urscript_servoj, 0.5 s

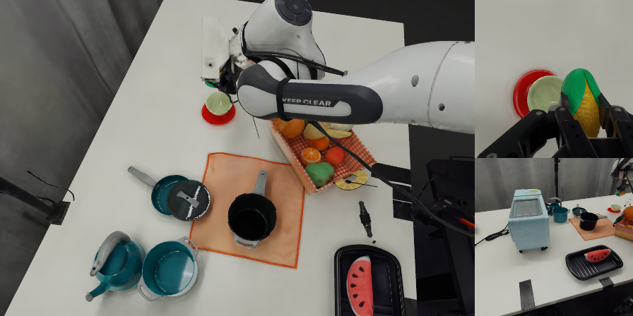R joints -8 64 -31 -64 39 152 127, 787 -420 152, 44 -29 -85, 6 -94 35, 32. Camera 703 135 775, 3 -46 -89, -100 -6 0
servoj([-0.1371, 1.1218, -0.5341, -1.1115, 0.6882, 2.6494, 2.2195])
rq_move(164)

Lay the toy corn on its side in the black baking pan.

servoj([0.3032, 0.7209, -0.6918, -1.8320, 0.3466, 2.7679, 1.8263])
rq_move(254)
